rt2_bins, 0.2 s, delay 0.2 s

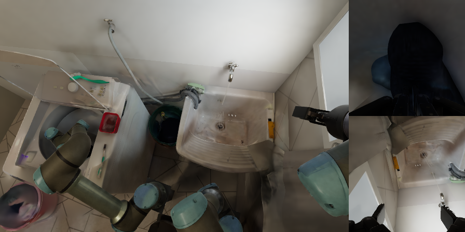R 387 -264 1038, 46 3 -89, -1 100 3, 87. L 75 871 247, -16 -11 -98, -49 87 -2, 8. Camera 98 -8 1525, 34 22 -92, 33 -94 -10

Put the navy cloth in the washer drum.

0 128 128 128 128 128 128 0 128 127 112 128 128 128 255
